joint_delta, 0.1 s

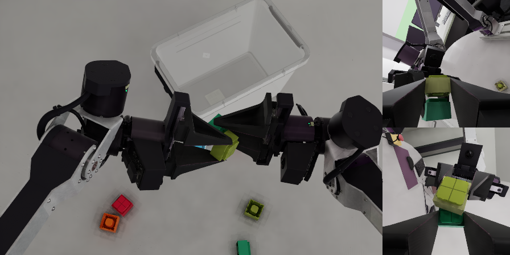R joints 13 87 51 47 -70 -69, 312 -45 330, 10 99 6, 19 -8 98, 31. L joints -30 93 85 -28 61 98, 275 -43 342, -8 -96 -28, -40 29 -87, 31. Camera 49 11 946, 40 -2 -92, -5 -100 0

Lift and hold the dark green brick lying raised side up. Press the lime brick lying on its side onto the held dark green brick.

R499500499501498501469 L498511529488501498469
